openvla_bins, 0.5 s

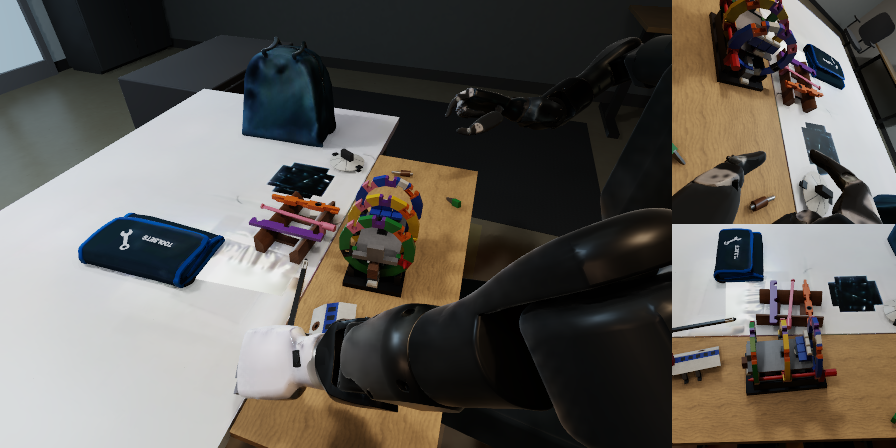R 268 -227 886, -79 61 -4, -61 -79 -12, 35, tips 9 89 177, 9 144 190, -6 89 119, -24 94 123, -44 99 121. L -74 179 564, 6 36 93, -99 -7 10, 15, tips -13 105 175, -12 145 178, 3 103 116, 23 104 115, 41 111 118. Camera 570, 0 -77 -63

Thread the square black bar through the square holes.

128 128 128 128 128 128 125 128 128 128 128 128 128 128 128 128 128 128 128 128 128 128 150 125 127 128 147 145 0 128 128 128 128 128 128 128 128 128 128 128 128 128 128 128
